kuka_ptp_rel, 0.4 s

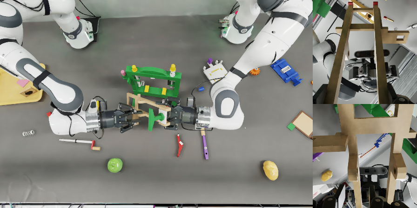R joints -27 62 65 -92 24 136 119, 611 -69 255, -17 94 -31, -78 6 62, 34. L joints 2 47 -33 -88 -79 119 -87, 601 6 281, -14 -99 -5, 79 -8 -61, 77. Camera 827 39 1061, -32 -4 -95, 0 100 -4

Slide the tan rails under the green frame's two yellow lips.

R: PTP_REL {A1 -0.13, A2 0.23, A3 0.24, A4 0.02, A5 -0.48, A6 -0.03, A7 0.30}
R: GRIP(34.5)
L: GRIP(37.2)
